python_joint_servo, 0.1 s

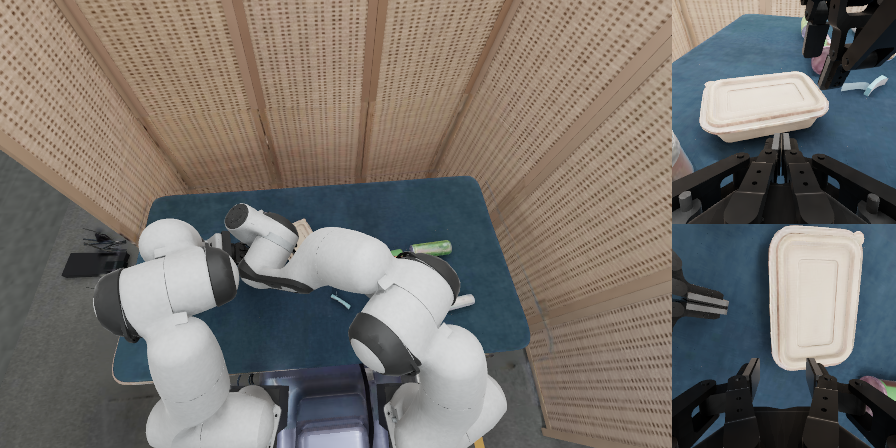R joints 29 26 18 -107 -25 123 -11, 461 153 135, 9 -22 -97, 45 -86 24, 42. L joints -4 29 27 -130 -77 101 112, 484 237 83, 18 -87 -46, -98 -21 1, 1. Camera 61 -6 1108, 47 -1 -88, -2 -100 0
right.servo_j([0.498, 0.462, 0.322, -1.860, -0.441, 2.155, -0.196])
right.gripper.move(0.042)
left.servo_j([-0.077, 0.498, 0.467, -2.269, -1.341, 1.762, 1.946])
left.gripper.move(0.001)

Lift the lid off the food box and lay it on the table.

right.servo_j([0.508, 0.499, 0.307, -1.843, -0.472, 2.185, -0.181])
left.servo_j([-0.063, 0.536, 0.448, -2.246, -1.378, 1.743, 1.975])
left.gripper.move(0.000)
